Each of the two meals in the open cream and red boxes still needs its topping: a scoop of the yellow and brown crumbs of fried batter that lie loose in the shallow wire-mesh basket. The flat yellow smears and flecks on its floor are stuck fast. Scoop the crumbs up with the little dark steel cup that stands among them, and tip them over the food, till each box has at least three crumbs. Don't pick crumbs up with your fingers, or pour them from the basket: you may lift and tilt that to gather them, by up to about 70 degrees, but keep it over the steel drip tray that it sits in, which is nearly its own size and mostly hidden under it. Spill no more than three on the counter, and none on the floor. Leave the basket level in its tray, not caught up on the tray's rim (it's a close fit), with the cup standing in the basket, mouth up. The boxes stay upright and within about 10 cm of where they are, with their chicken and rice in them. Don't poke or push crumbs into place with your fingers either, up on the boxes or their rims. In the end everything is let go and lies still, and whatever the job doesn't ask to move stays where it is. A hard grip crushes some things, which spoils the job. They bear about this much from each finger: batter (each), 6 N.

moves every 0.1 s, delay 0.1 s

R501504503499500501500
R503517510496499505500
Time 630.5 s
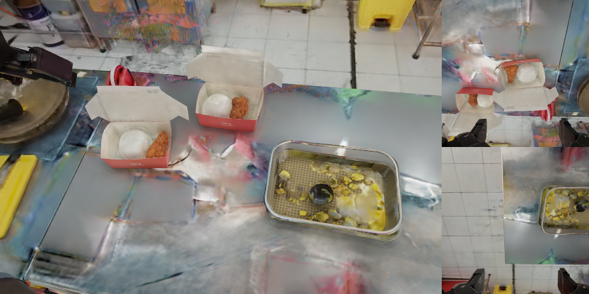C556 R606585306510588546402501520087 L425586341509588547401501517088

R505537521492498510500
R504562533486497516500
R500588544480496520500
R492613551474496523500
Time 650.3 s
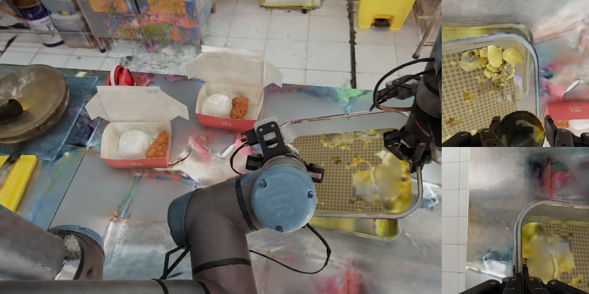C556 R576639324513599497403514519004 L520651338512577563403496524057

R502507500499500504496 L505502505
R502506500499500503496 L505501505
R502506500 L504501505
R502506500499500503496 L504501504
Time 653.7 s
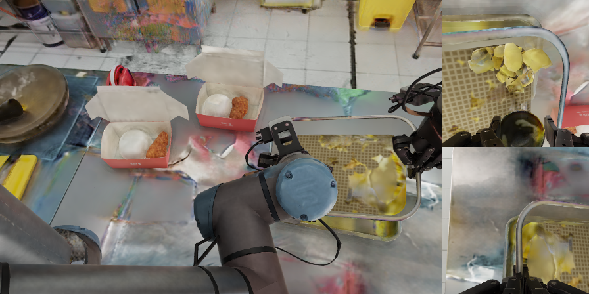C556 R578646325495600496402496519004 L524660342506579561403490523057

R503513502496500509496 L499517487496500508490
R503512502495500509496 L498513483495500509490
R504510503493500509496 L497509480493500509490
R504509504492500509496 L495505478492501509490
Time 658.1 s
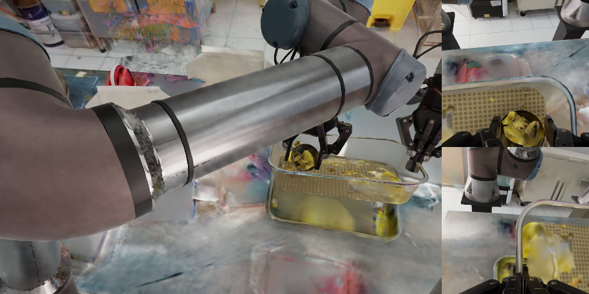C556 R581651329461566435408481535004 L527646333481587455406497534057

R500508498508500501496 L507494504498493500490
R500507498506500501496 L505494503499494500490
R500505498506500500496 L504494503500495499490
R500505498505500500496 L504494503500495499490
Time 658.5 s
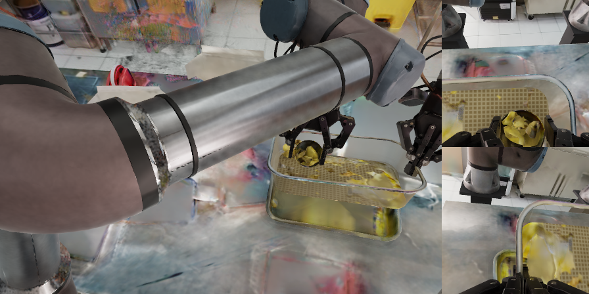C556 R581654328461570441409477534004 L529644334485586452404498528057

R500504498505500500496 L503494503501496499490
R500504499504500500496 L503494503501496499490
R500503499504500500496 L503493503501497499490
R500502499503500500496 L502493503
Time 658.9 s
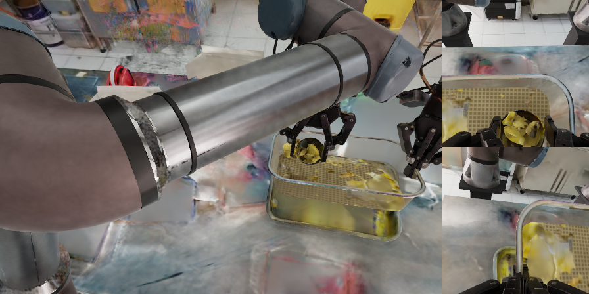C556 R581655328461572443409476533004 L530643334487587452403499524057

L502494503
R500501499502500500496 L501494503501498499490
R500501500502500499496 L501495502
R499501500 L500495502
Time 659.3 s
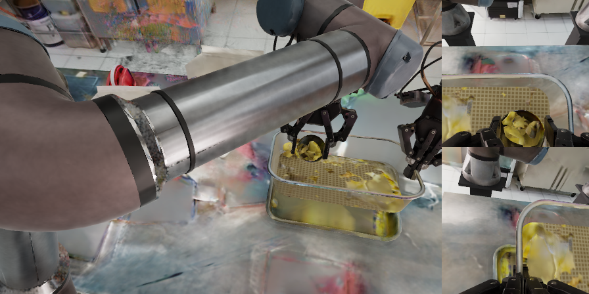C556 R581655328461573445409475532004 L530642335488587452403499523057

R499501500502500499496 L501495502501498499490
L500495502
R499501500502500500496 L501495502
R500501499 L500495502502499499490
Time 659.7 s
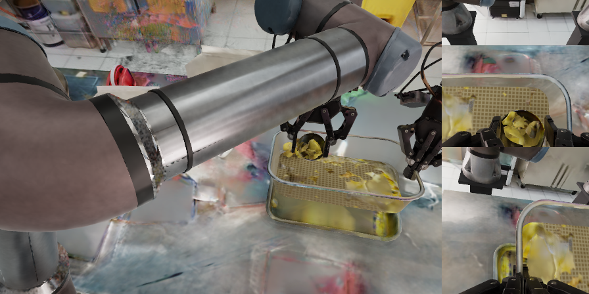C556 R581656328461575446409475532004 L530642336489587452402499522057

R500501499502500500496 L501495502
L500495502
R500501500502500500496 L500495501502499499490
R500500500 L500496501
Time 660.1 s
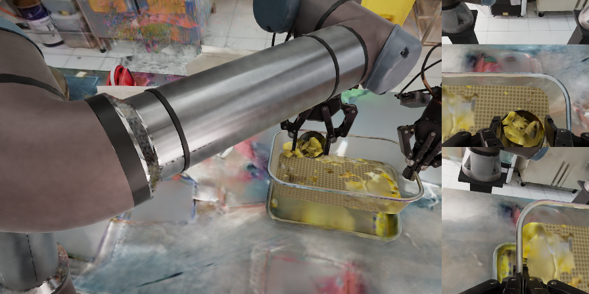C556 R581656328461576448409475532004 L531641336490588453402500521057

L500497500
hold
hold
hold
